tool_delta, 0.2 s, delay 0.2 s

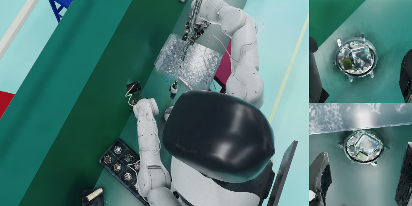R 212 1337 702, -9 99 -12, -85 -1 53, 55. L -67 1346 317, -13 93 36, 93 -1 36, 62. Camera 1372, 0 97 23, 100 0 0

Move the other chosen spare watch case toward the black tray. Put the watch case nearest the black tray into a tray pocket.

R498499509501501499499 L497496507501500501500
